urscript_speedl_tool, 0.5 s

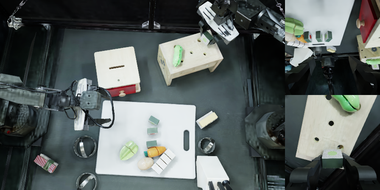R 242 745 444, -1 100 4, -60 -4 80, 36. L -102 738 181, 75 66 3, 3 -7 100, 61. Camera 903, 1 96 29, 100 -1 0

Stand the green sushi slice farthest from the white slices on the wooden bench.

speedl(in_tool([0.000, 0.000, 0.001, 0.00, 0.00, 0.02]), a=5) # right
rq_move(158) # right
speedl(in_tool([0.000, 0.000, 0.000, 0.00, 0.00, 0.00]), a=5) # left
rq_move(0) # left
